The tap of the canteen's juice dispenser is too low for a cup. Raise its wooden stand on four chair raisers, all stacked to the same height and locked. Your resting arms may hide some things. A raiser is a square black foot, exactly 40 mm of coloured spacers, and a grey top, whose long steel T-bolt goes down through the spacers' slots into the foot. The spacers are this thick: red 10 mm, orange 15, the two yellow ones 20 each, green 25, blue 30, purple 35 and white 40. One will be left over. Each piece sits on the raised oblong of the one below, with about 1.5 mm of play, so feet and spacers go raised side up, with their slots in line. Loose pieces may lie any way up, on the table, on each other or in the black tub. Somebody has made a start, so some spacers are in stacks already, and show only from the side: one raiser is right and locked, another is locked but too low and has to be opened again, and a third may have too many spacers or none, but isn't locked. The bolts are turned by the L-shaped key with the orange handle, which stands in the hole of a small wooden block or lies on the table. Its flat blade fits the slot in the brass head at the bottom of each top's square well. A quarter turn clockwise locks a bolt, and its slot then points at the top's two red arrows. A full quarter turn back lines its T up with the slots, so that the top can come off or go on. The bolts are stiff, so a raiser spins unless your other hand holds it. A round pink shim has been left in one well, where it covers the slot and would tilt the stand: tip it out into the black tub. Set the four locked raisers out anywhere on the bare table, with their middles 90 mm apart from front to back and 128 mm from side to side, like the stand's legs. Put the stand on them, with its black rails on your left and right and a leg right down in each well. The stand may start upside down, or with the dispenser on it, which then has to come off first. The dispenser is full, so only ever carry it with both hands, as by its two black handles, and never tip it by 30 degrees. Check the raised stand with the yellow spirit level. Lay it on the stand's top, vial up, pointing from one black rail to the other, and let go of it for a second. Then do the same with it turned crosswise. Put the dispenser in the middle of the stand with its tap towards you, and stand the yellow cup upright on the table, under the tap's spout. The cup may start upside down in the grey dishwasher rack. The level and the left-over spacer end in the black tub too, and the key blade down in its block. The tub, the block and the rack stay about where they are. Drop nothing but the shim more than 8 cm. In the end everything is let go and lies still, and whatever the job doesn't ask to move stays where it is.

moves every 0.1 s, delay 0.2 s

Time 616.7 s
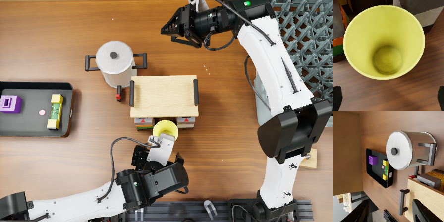C572 R494662354415553502553585501044 L494706287515574565596503473092

R499563485492496509500 L486416528508489480472
R502565489495498505500 L457430535505486482490
R502551497500499505500 L430466537498486486495
R502548500500499504500 L428488535495492486500
